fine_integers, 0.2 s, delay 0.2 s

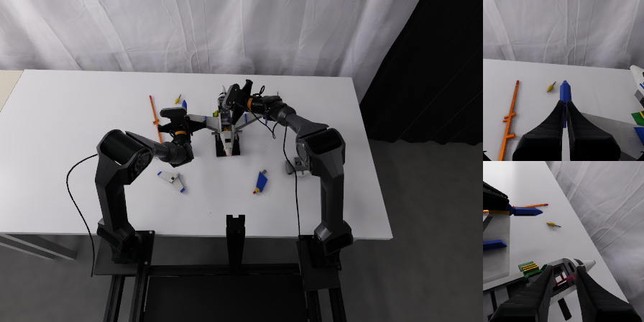R 495 18 158, 55 69 -47, 83 -36 43, 27. L 445 176 129, 95 13 -29, 14 -99 1, 3. Camera -191 -29 918, 49 -1 -87, 2 -100 2
49503,1833,15820,-19281,-16357,-14928,2698,44494,17580,12930,-24552,-1797,-18296,301

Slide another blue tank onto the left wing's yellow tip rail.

49504,1829,15820,-19282,-16356,-14928,2745,44420,17247,13088,-24457,-1796,-18458,0
